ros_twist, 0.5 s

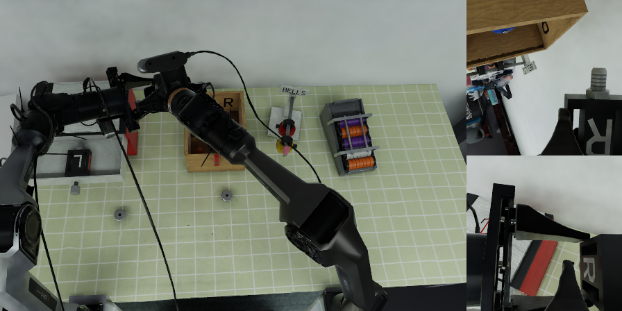R 454 102 268, 67 40 -62, 41 -90 -14, 48. L 462 128 238, 45 -81 -38, 88 34 32, 52. Camera -1 -7 909, 41 -6 -91, -5 -100 4

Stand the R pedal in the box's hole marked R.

right_twist: {linear: {x: 0.000, y: 0.000, z: 0.001}, angular: {x: 0.00, y: 0.01, z: 0.00}}
right_gripper: {position: 0.009}
left_twist: {linear: {x: 0.000, y: 0.000, z: 0.000}, angular: {x: 0.00, y: 0.00, z: 0.00}}
left_gripper: {position: 0.027}
